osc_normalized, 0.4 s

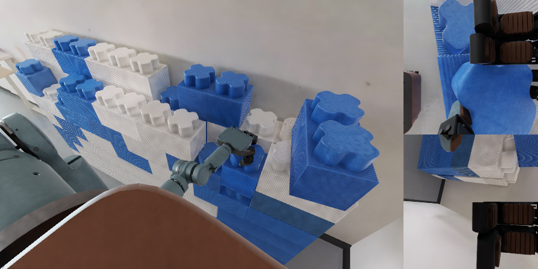R 386 -328 975, 50 5 -87, -87 9 -49, 144, tips -80 -43 124, -125 -203 92, -100 -217 87, -14 -81 61, 5 -92 52. L 546 193 873, -7 -7 -100, 93 36 -9, 92, tips -68 66 112, -99 174 111, -75 188 107, -12 83 62, 8 92 53. Base. Head 36 45. Camera 48 33 1490, 57 43 -70, 59 -81 -1

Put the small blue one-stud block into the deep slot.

[0.000, 0.000, 0.000, 0.000, 0.000, 0.000, -1.00, 0.000, 0.000, 0.000, 0.000, 0.000, 0.000, 0.000, 0.000, 0.000, 0.000, 0.000, 0.000, 0.000, 0.000, 0.000, 0.007, 0.006, -0.153, -0.003, 0.001, 0.000, 0.11, 0.001, 0.006, -0.003, 0.000, 0.000, 0.000, 0.000, 0.000, 0.000, 0.000, 0.000, 0.000, 0.000, 0.000, 0.000, 0.000, 0.000, 0.000, 0.000, 0.000]
